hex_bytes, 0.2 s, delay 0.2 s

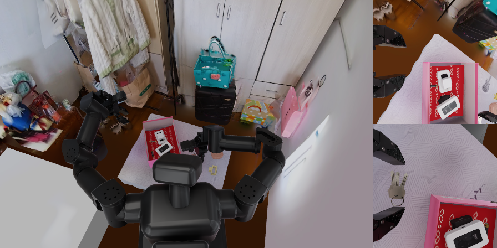R 49 1260 552, -25 96 -9, -34 0 94, 58. L -352 1134 759, 41 90 10, 22 0 -97, 25. Camera 1304, 0 84 54, 100 -1 0

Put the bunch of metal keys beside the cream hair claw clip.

7C569A7F17F88037FCCBF800800800800800800AE4
